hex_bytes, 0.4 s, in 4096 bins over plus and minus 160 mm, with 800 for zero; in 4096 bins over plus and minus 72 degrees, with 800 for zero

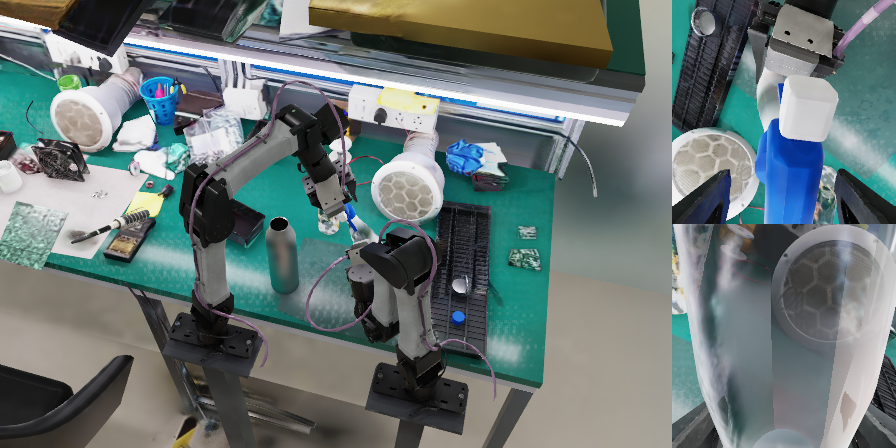R 97 1163 892, 15 21 97, 89 -46 -4, 61. L 15 995 915, 43 90 -10, -88 39 -28, 56. Camera 1260, 0 76 65, 100 0 0

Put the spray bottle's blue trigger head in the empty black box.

800800800800800800C2B80F7FE80180380C803D0F
